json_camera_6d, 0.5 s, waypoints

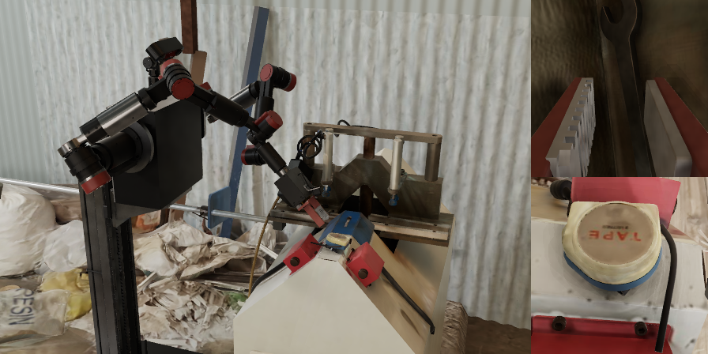R 156 114 1704, 63 77 -6, -27 15 -95, 70. L 163 77 2139, 54 49 69, -34 87 -35, 20. Camera 836, 0 -94 -34
{"right": {"position": [0.156, 0.114, 1.704], "rotation": [0.725, -0.619, -0.303, -0.269, 0.151, -0.951], "gripper": 0.070}, "left": {"position": [0.163, 0.077, 2.139], "rotation": [0.772, 0.046, -0.634, -0.343, 0.870, -0.354], "gripper": 0.020}}

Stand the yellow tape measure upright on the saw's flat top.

{"right": {"position": [0.168, 0.126, 1.705], "rotation": [0.725, -0.613, -0.312, -0.295, 0.132, -0.946], "gripper": 0.070}, "left": {"position": [0.159, 0.075, 2.127], "rotation": [0.757, 0.040, -0.652, -0.340, 0.877, -0.341], "gripper": 0.017}}
